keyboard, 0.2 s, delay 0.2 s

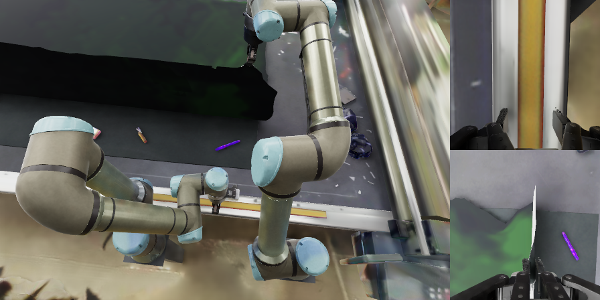R 114 665 739, 0 100 6, -8 6 -99, 9. L -10 1049 284, 0 100 0, -10 0 -100, 57. Camera 1070, 2 89 46, 100 -2 0

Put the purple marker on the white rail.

R> x9 L> d1 r20 w5 x1
